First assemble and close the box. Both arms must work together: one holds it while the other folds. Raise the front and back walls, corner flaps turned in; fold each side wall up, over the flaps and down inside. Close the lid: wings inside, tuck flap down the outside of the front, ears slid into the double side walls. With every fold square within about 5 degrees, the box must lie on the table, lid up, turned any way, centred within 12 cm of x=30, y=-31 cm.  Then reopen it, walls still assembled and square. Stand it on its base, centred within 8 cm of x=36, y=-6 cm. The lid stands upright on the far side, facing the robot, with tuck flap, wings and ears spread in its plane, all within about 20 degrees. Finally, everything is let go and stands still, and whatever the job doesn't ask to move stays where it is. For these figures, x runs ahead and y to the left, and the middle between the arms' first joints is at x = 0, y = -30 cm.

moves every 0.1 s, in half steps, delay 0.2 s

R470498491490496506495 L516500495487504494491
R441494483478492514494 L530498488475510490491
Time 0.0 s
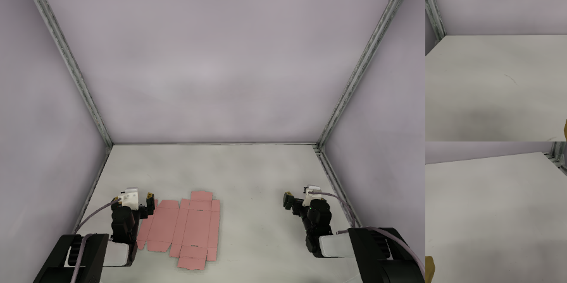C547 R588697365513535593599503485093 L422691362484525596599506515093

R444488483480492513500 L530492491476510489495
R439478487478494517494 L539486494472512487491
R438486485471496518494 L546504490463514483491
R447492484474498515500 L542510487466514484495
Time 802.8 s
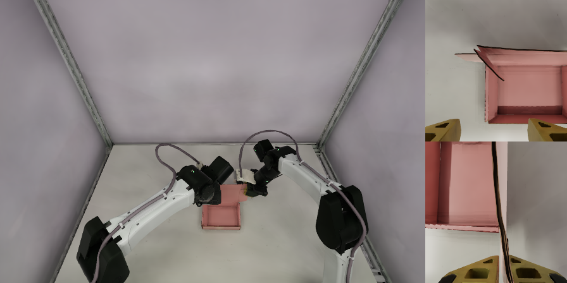C547 R530689362454589497498502600001 L492673349501590544600499500044

L494548535
L496544534
L493536530
L491530527
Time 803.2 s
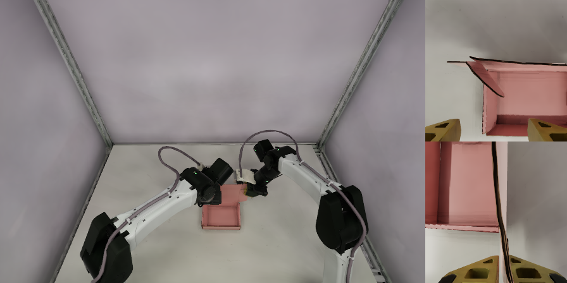C547 R530689362454589497498502600001 L492679353501590544600499501044

L484522520
L478516514
L472512511
L468506509
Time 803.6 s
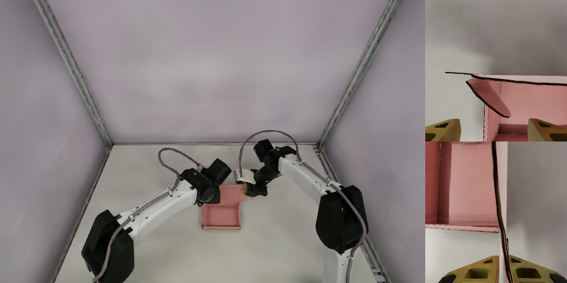C547 R530689362454589497498502600001 L491682355500589545600499502044

L466496510
L465488508505504497500
L468480509508504495500
L469478511507506493500
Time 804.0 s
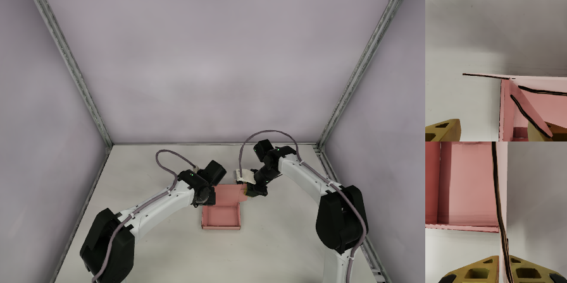C547 R530689362454589497498502600001 L486686355497591542600502502044

L473480513507506493500
L475482516506506494500
L479484518506504494500
L483484518506504494500
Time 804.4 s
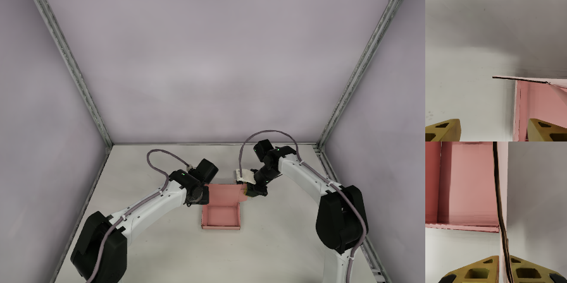C547 R530689362454589497498502600001 L481685356497590543600502502044

L490484514507504496500
L493484514507506496500
L495484518507506496500
L494484520506504494500
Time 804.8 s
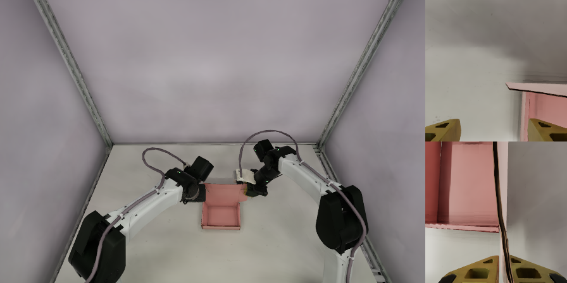C547 R530689362454589497498502600001 L478685358498590543600502502044

L495484522506504494500
L499484520506504494500
L503484519507504496500
L505484518507504496500
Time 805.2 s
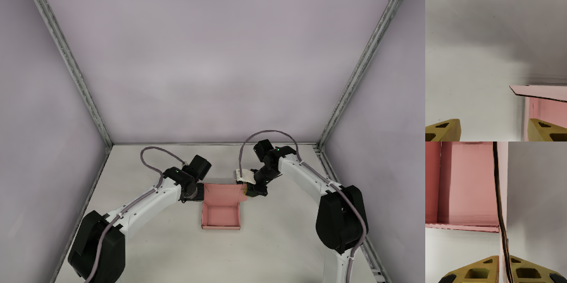C547 R530689362454589497498502600001 L477685359498590543600502502044

L505484518507502496500
L505484518507502496500
L505484518507502496500
L505484518507502496500
L505484518507502496500
L505486518507502496500
L504486517507502496500
L504486517507502496500
L504486517507502496500
L504486517507502496500
L504486517507502496500
L504488517504502495500
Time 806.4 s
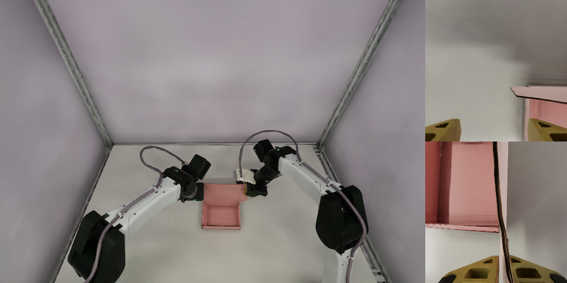C547 R530689362454589497498502600001 L477685359498590543600502501044

L503488512
L504492507
L504498502
hold
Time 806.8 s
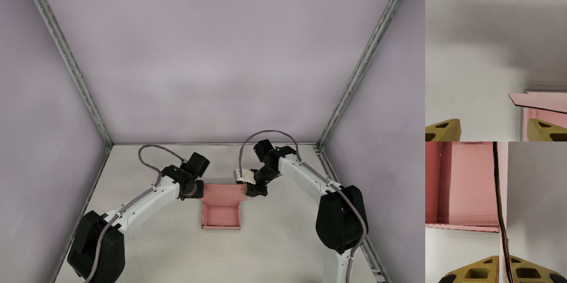C547 R530689362454589497498502600001 L477683361500589545600500501044

hold
L502500492
L503498482
L503498467
L503496453
L513494442
L524490437
L533492448
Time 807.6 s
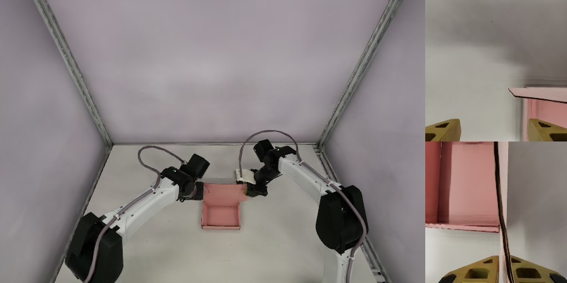C547 R530689362454589497498502600001 L478683359500589545600500500044

L533498455499494503500
L528502477499492506500
L524500497500490507500
L516502506498490508500
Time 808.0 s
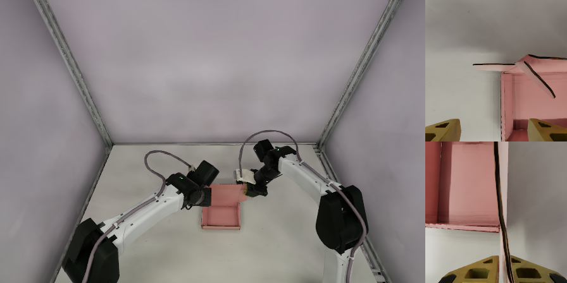C547 R530689362454589497498502600001 L486681353505589546600496497044

L506512510497492509500
L497518507495494510500
L495516508495494510500
L494516509495494510500
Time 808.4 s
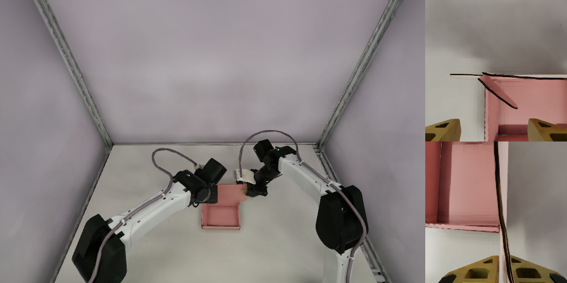C547 R530689362454589497498502600001 L491680355505588547600495498044

L491514504495494510500
L487516501495494510500
L485516503495496510500
L485516507495496510500
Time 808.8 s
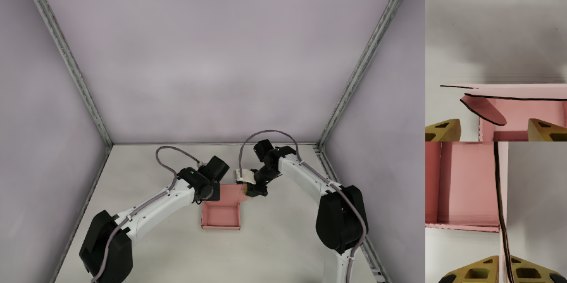C547 R530689362454589497498502600001 L492680357505588547600495498044

L485516507495496510500
L482518502495496510500
L483516496495496510500
L484516494495498510500
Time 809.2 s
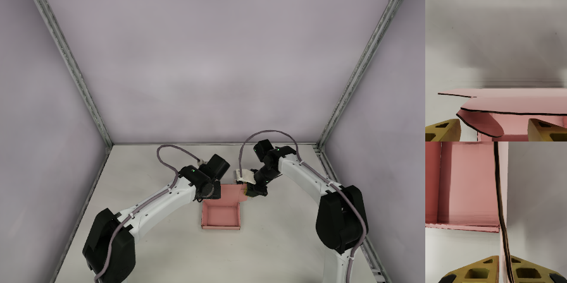C547 R530689362454589497498502600001 L493680359505588548600495499044

L484516494495498510500
L484516494495498510500
L484516494495498510500
L484516494495498510500
L485516495495498510500
L486512497495498508500
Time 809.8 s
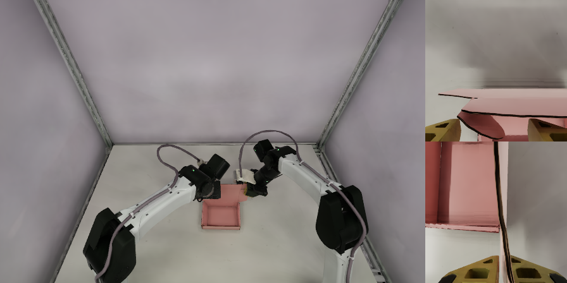C547 R530689362454589497498502600001 L493680359504588547600496499044

L492504498
L494500499
L496498500
L496498500
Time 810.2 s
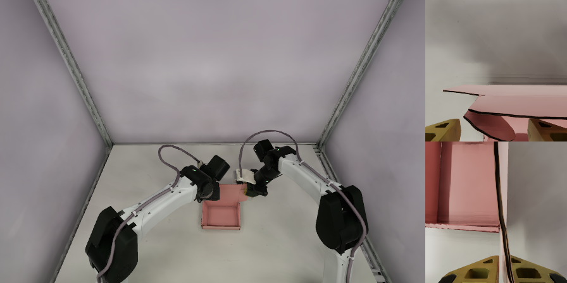C547 R530689362454589497498502600001 L491682358501589545600499500044

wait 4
L491496504
L487494506
L480494506
L476494503
L473494498
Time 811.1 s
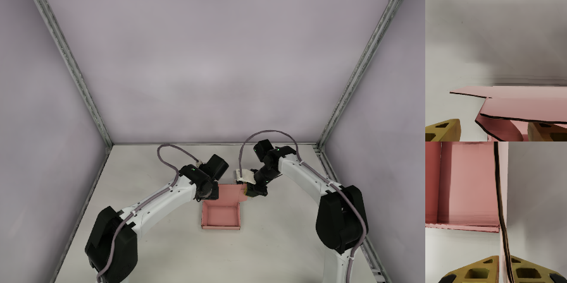C547 R530689362454589497498502600001 L490682359500589545600500500044

L471494495
L469494492
L470486491504502495500
L483480492505502492500
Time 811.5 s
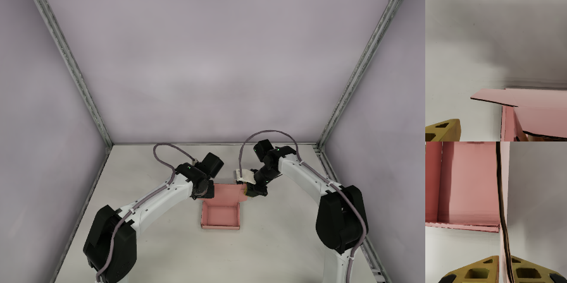C547 R530689362454589497498502600001 L485683361497590544600502501044

L488480496506504491500
L490482499506504491500
L490486499505504490500
L494484502505504490500
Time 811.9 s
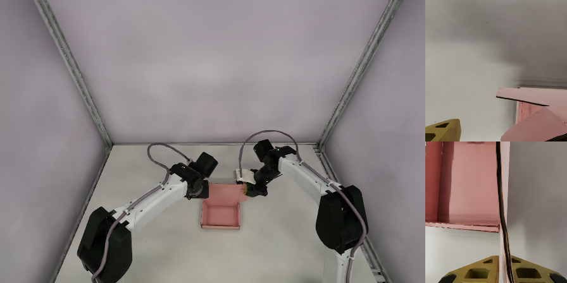C547 R530689362454589497498502600001 L480683360496590543600504502044

L498484504507504488500
L504484502507504488500
L507484503507504488500
L509482506506504487500
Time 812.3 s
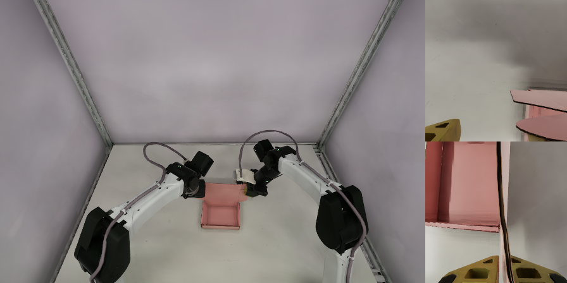C547 R530689362454589497498502600001 L477683362495590543600505502044

L509482503504504488500
L511482502504504488500
L514482500507504488500
L516482499507504488500
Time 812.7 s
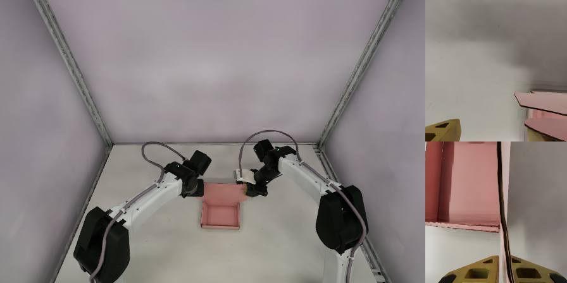C547 R530689362454589497498502600001 L476683362495590543600505502044

L516482499507504488500
L516482499507504488500
L516482499507504488500
L516482499507504488500
L516482499507504488500
L513484499505502490500
L511488498503502493500
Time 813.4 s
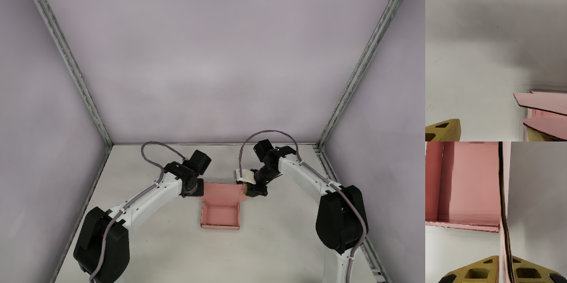C547 R530689362454589497498502600001 L476683363496590544600503501044

L506496498
L503502498
hold
R500500500500500500525
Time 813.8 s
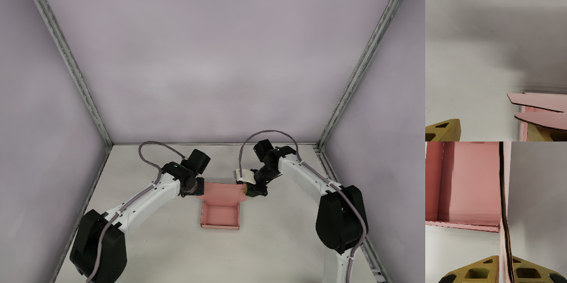C547 R530689362454589497498502600001 L477681363499589545600500501044

R500500500500500500525
R502500499500500500515
hold
hold
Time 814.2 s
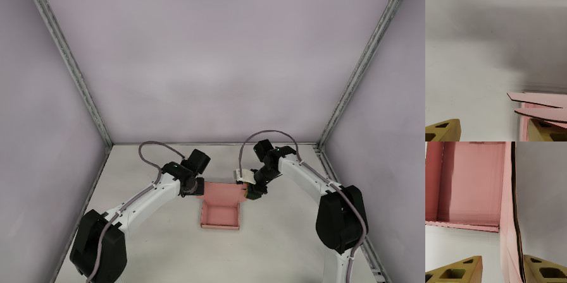C547 R530689362454589497498502600025 L477681363500589545600500500044

hold
R516496499 L500502488
R532494498 L499502479
R545492492 L498502471503500498500
R555490486499502498500 L501498468508500497500
R552492462 L506502465511500498500
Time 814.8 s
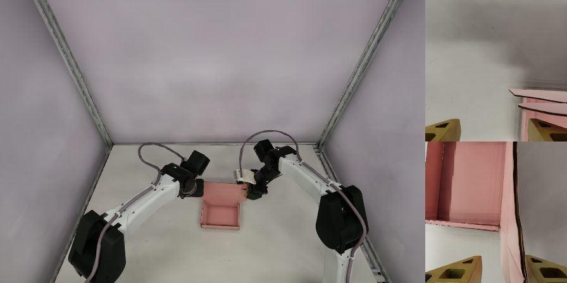C547 R531689362454589497498502600025 L477682361499589545600501500044

R542488440502502499500 L506506465513500499500
R514486425507500500500 L504520466513498499500
R489488431513500501500 L501526471514496500500
R481488462514502500500 L501516487514494500500
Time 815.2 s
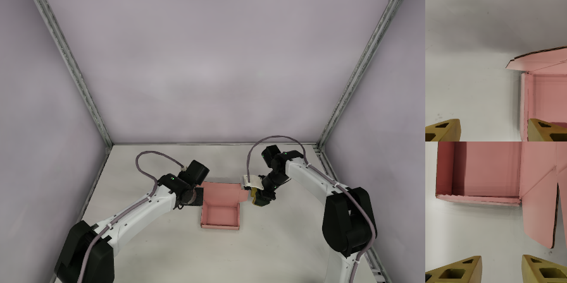C547 R538692354456590492500509600025 L477684353502589546600499497044

R460500471514504500500 L503520493514494500500
R449510473513506499500 L502524496516494499500
R457508478512508500500 L502522496514494500500
R449506483513508501500 L503526498514494500500
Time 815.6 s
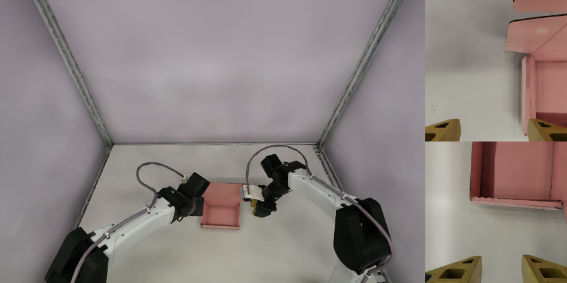C547 R536694345457590493499507600025 L478689348503587549600499495044

R447504491514510503500 L505524504518494498500
R451504494514510503500 L503522505516494499500
R453500497513510501500 L502520506513494499500
R460498504514510503500 L506510513515494497500
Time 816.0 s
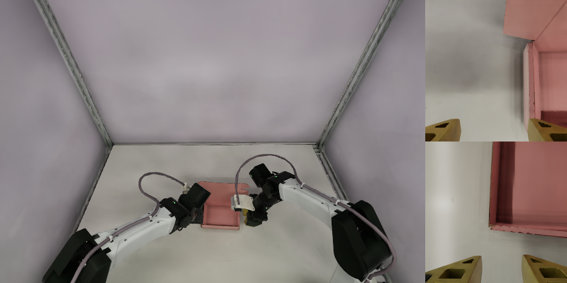C547 R528699338459591493499508600025 L478696346503586551600500495044

R462498508512510504500 L505512511513494499500
R468500506511508502500 L503514508513494501500
R477498508508508502500 L501508509510494501500
R481500507508506502500 L500510507510494501500
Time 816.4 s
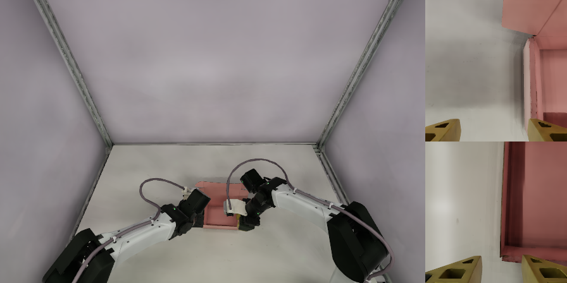C547 R522701336459591494501506600025 L478699346504584554600499495044

R483504506507506500500 L498510508508494502500
R480506506506506501500 L497512507508494502500
R479510504504506500500 L499512506508496502500
R481512503504506500500 L499514506508496505500
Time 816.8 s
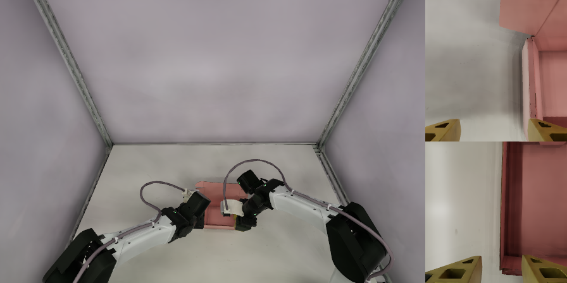C547 R519701336459591497502504600025 L479700346505582557600498494044

R484512505504506500500 L498512504508496505500
R487510506504504500500 L499508506507496503500
R493508507 L496508505505496504500
R494508506 L496506505503494505500
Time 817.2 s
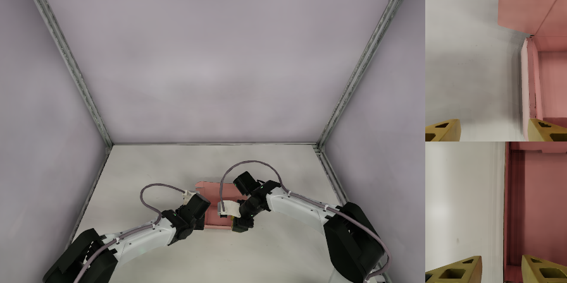C547 R517701336459591497503504600025 L479701346505581558600497494044

R495506508 L496506505503494505500
R494506506 L496506505503496505500
R495504508 L496506505503496505500
R494504506 L496506505503496505500
R494504506 L495506503503496505500
R494504506 L495508503502494506500
R494504506 L495508503502494506500
R494504506 L495508503502496506500
R496506505 L495508503502496506500
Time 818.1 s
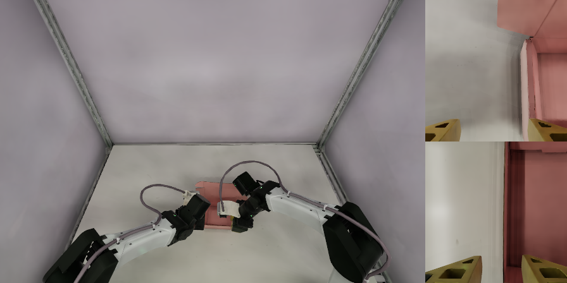C547 R517702336460591498504504600025 L479702346506580559600497494044

R498506504 L495508503502496506500
R499504503 L495508503502496506500
L495508503502496506500
L495508503502496506500
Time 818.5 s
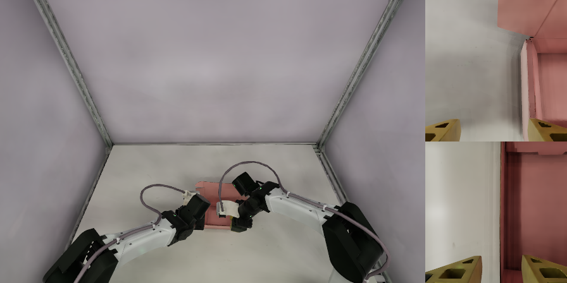C547 R516702336459591499504503600025 L479702346506580560600497494044

L497508502500496504500
L498508501
L498506501
hold
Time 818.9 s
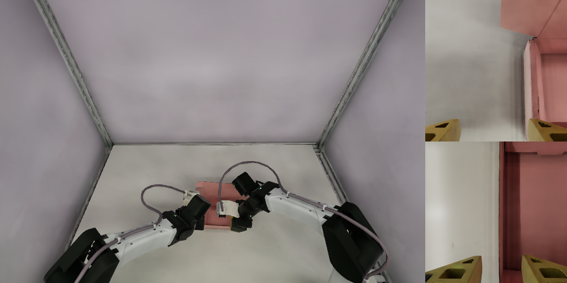C547 R516702337459591500505502600025 L479702346504580560600499495044

hold
R493516500
R487528501498502501500
R487530501
R488528503498502501495
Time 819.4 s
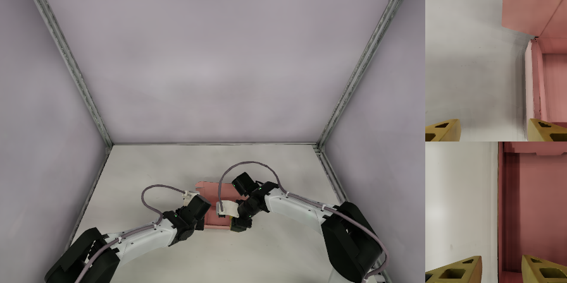C547 R516703337459591500505502600025 L478702346503580560600499495044

R487520506501502502495
R487518506
R488516503500502500500
R492510503
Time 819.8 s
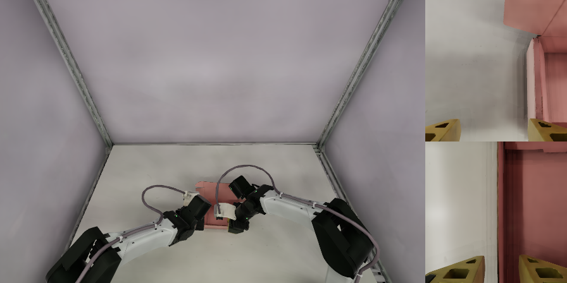C547 R514708337460592499505504600021 L478703346503580560600500496044

R493510504
R492510505
R492510505
R492508503501500502495
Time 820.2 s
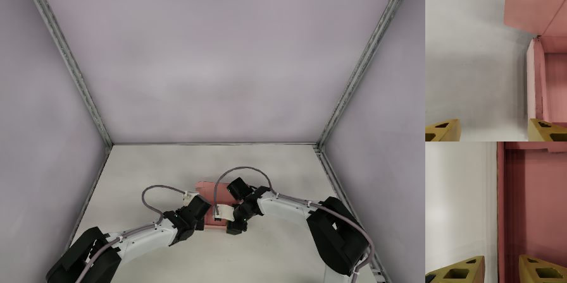C547 R513711337460592499506504600021 L478703346503580560600500496044

R495504503501500502495
R497502502501500502494
R498502501500500500494
R500502500500500500494
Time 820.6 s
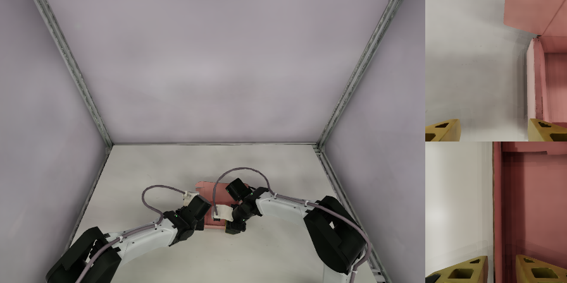C547 R512712337460592499506504600017 L478703346503580560600500496044

R499502498500500500495
R500500500500500500495
R500500500500500500495
hold
